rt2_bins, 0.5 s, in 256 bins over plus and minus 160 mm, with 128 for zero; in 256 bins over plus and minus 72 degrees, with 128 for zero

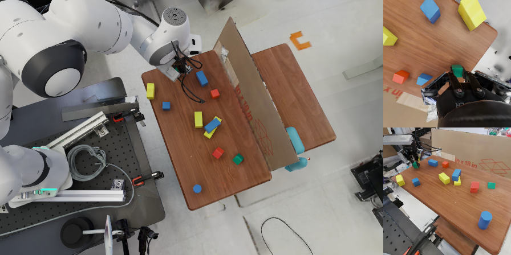R 558 259 26, -2 0 -100, -51 86 1, 29. Camera 447 -238 1029, 8 24 -97, 95 -31 0

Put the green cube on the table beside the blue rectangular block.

0 128 128 128 127 128 128 87
